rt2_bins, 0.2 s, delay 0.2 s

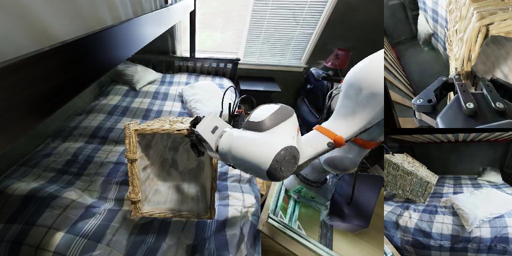R 473 347 516, 82 -29 -49, -31 48 -82, 19. Camera 236 659 906, 42 -60 -68, -82 -58 0

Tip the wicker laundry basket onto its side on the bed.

0 119 140 120 122 124 129 255
